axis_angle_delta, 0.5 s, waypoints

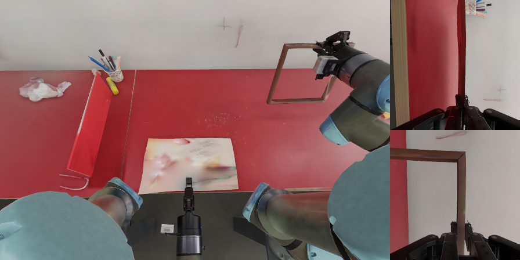R 570 -410 295, 90 0 -43, 43 0 90, 14. L 187 21 58, 98 0 -17, 17 -1 98, 3. Camera 89 8 746, 40 -2 -92, -2 -100 1

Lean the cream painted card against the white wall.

right position: 0.0 0.0 0.0; rotation: 0.22 -0.84 0.50 0.1; gripper: 0.0
left position: 2.9 -0.2 1.5; rotation: -0.05 1.00 0.00 5.1; gripper: 0.0
